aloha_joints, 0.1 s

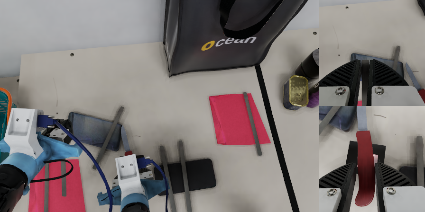R joints 72 103 -60 -42 44 95, 220 29 41, 50 8 -86, 11 -99 -3, 26. L joints -23 70 -46 10 26 -18, 340 176 164, 68 -17 -72, -19 -98 6, 11. Camera 164 -40 733, 33 -3 -94, -11 -99 -1
[-0.400, 1.227, -0.804, 0.169, 0.454, -0.317, 0.12, 1.254, 1.803, -1.046, -0.736, 0.776, 1.665, 0.28]

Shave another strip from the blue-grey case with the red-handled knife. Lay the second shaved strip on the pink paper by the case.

[-0.347, 1.282, -0.770, 0.147, 0.563, -0.328, 0.06, 1.333, 1.904, -1.145, -0.724, 0.928, 1.871, 0.00]
